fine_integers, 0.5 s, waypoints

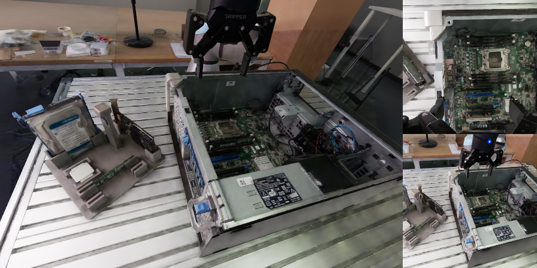R 115 394 253, -5 -3 -100, -100 5 5, 88. Camera 267 688 414, -28 -64 -72, -95 29 12
11524,39438,25320,21248,-22349,-137,8760

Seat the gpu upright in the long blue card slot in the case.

19179,37112,24320,24190,-19473,-71,5621
